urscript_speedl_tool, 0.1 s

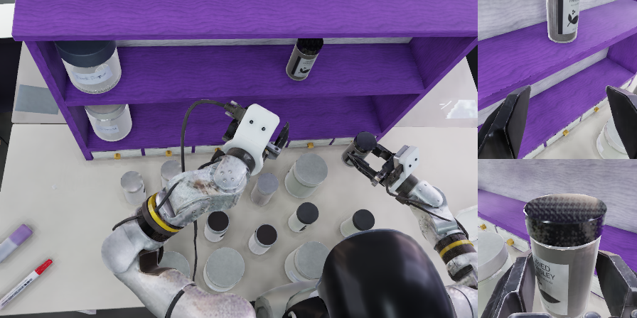R 356 746 364, -70 15 70, 71 0 71, 43. L 133 592 340, 47 27 84, 87 0 -49, 59. Camera 859, 12 91 40, 99 -13 0

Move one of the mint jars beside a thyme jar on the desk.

speedl(in_tool([0.059, -0.011, -0.003, 0.35, 0.02, -0.01]), a=5) # right
rq_move(255) # right
speedl(in_tool([-0.096, -0.043, -0.034, -0.21, -0.23, 0.10]), a=5) # left
rq_move(71) # left
